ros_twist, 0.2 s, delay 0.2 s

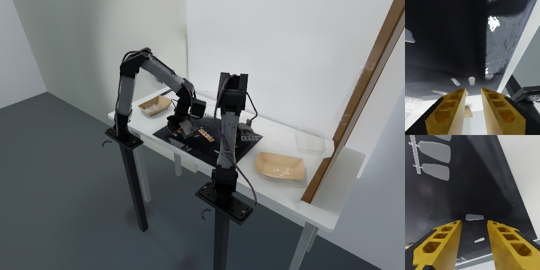R 284 -136 24, -3 -1 -100, -56 -83 2, 41. L 181 122 36, -1 34 -94, -100 7 4, 23. Camera -539 -682 777, 61 54 -58, 66 -75 -1

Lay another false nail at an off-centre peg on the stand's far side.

right_twist: {linear: {x: 0.000, y: 0.000, z: 0.000}, angular: {x: 0.00, y: 0.00, z: 0.00}}
right_gripper: {position: 0.042}
left_twist: {linear: {x: -0.001, y: 0.003, z: 0.004}, angular: {x: -0.02, y: -0.02, z: 0.00}}
left_gripper: {position: 0.024}
